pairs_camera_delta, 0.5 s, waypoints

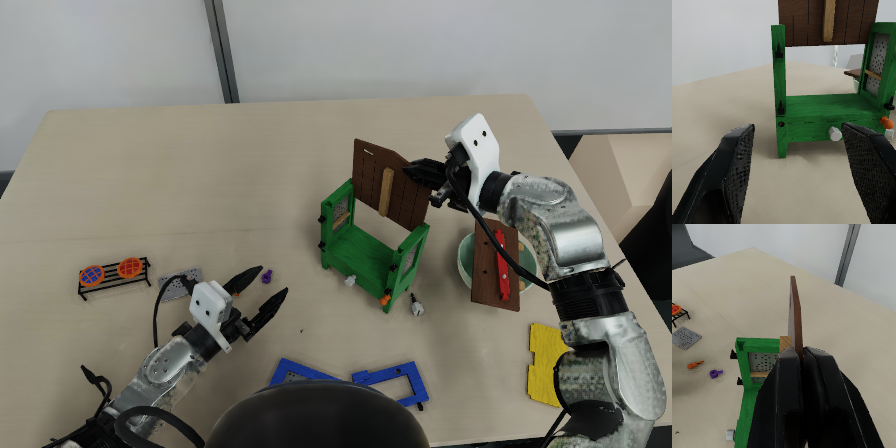R 100 -71 585, -74 -32 59, 64 -60 48, 4. L -95 84 631, 67 -62 41, 74 54 -40, 49. Camera 671, 2 -63 -78

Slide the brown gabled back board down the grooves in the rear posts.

R: position x=+0 y=+12 z=+15 rotation rx=-0.5 ry=+0.0 rz=+0.6 grip=-4 | L: position x=+0 y=+0 z=+1 grip=+1
